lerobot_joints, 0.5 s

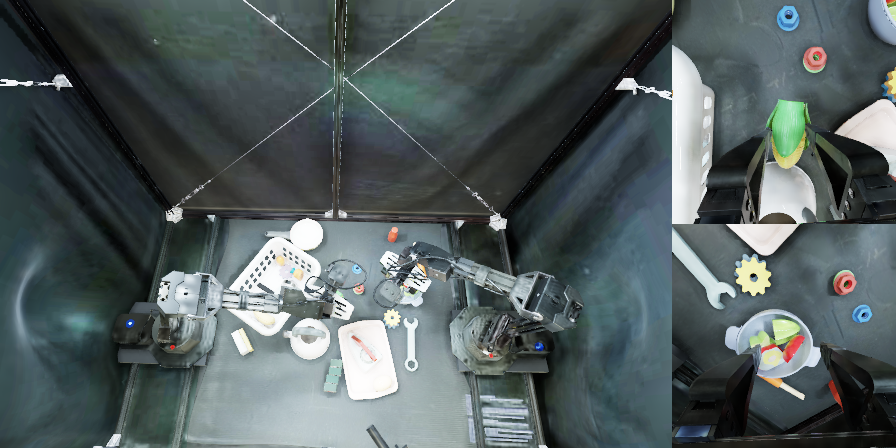R joints -33 -7 29 8 64 -89, 144 -193 129, -7 11 -99, 59 81 5, 60. L joints 3 20 5 28 54 -78, 97 1 90, 39 -21 -90, -43 -90 3, 33. Camera -228 1 1248, 45 0 -89, 2 -100 1
{"right_j1.pos": -32.9, "right_j2.pos": -7.2, "right_j3.pos": 29.2, "right_j4.pos": 8.1, "right_j5.pos": 64.3, "right_j6.pos": -88.9, "right_grip.pos": 98, "left_j1.pos": 2.8, "left_j2.pos": 20.1, "left_j3.pos": 5.1, "left_j4.pos": 28.3, "left_j5.pos": 54.4, "left_j6.pos": -77.9, "left_grip.pos": 54}

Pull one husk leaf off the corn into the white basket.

{"right_j1.pos": -38.4, "right_j2.pos": -15.7, "right_j3.pos": 26.7, "right_j4.pos": 22.3, "right_j5.pos": 64.7, "right_j6.pos": -80.6, "right_grip.pos": 100, "left_j1.pos": 5.3, "left_j2.pos": 7.1, "left_j3.pos": 6.9, "left_j4.pos": 21.0, "left_j5.pos": 52.9, "left_j6.pos": -53.4, "left_grip.pos": 0}
